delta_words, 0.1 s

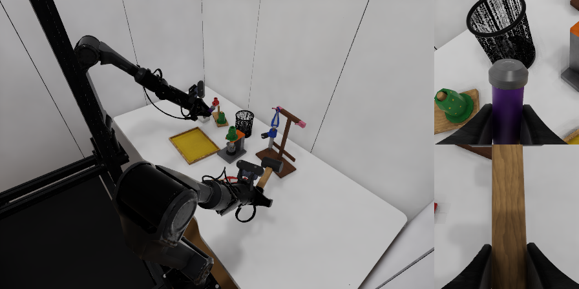R 126 585 438, 53 63 57, 81 -15 -57, 22. L -36 545 818, 76 61 22, 6 28 -96, 17. Camera 696, 0 67 75, 100 0 0

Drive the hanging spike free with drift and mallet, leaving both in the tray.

R left 3 up 33 away 22 tipaway 3 ccw 5 tipright 7 close 22 L right 31 up 37 near 18 tipnear 7 ccw 2 tipright 11 close 17
